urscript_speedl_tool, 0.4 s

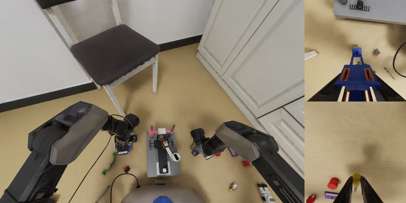R 319 774 120, 37 91 18, -46 2 89, 15. L -166 646 111, -26 97 -5, 19 0 -98, 44. Camera 823, 0 86 51, 100 0 0

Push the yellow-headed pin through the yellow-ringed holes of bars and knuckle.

speedl(in_tool([-0.003, 0.006, 0.001, -0.01, 0.00, 0.00]), a=5) # right
rq_move(255) # right
speedl(in_tool([0.002, -0.001, 0.002, 0.00, 0.00, 0.00]), a=5) # left
rq_move(180) # left
